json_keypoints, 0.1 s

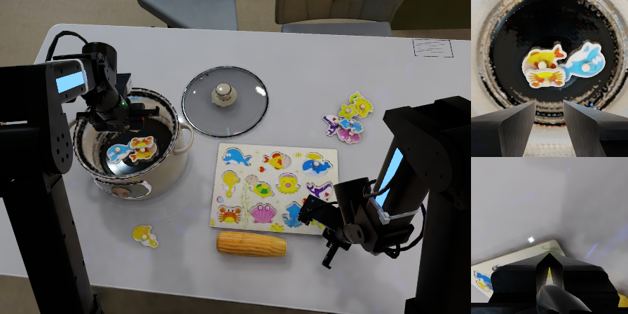R 239 -175 23, 29 10 -95, -81 55 -19, 0. L 447 278 136, 16 0 -99, 0 100 0, 28. Camera -1 0 850, 46 5 -89, -1 -100 -6
{"right": {"points": [204.0, -187.0, 137.0, 247.1, -180.6, 24.8, 230.9, -169.6, 20.9]}, "left": {"points": [427.8, 278.5, 254.4, 446.9, 302.4, 135.9, 447.0, 254.3, 136.0]}}

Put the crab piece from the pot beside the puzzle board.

{"right": {"points": [196.5, -189.1, 133.2, 233.8, -184.5, 18.8, 217.4, -173.6, 15.7]}, "left": {"points": [443.1, 283.6, 215.0, 459.8, 298.3, 94.6, 452.7, 249.7, 97.7]}}
